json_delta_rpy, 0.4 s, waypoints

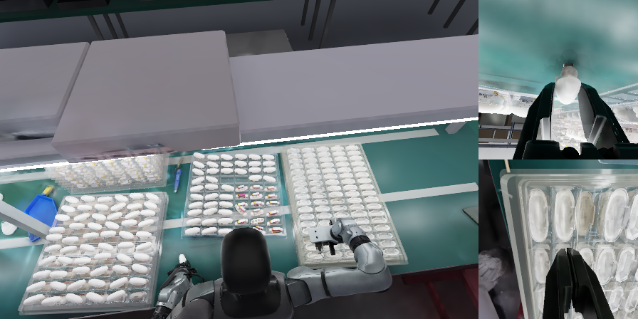R 163 -296 126, 0 16 -99, 100 -7 -1, 0. L 160 249 29, 58 15 -80, -29 96 -4, 22. Camera -89 20 1079, 57 -3 -82, -9 -100 -3

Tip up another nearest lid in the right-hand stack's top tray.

{"right": {"position": {"x": -0.6, "y": 0.4, "z": 0.2}, "rotation": {"roll": 0.6, "pitch": 0.0, "yaw": 0.3}}, "left": {"position": {"x": -0.9, "y": -0.2, "z": -1.6}, "rotation": {"roll": -0.3, "pitch": 0.4, "yaw": -0.3}, "grip": 0.44}}
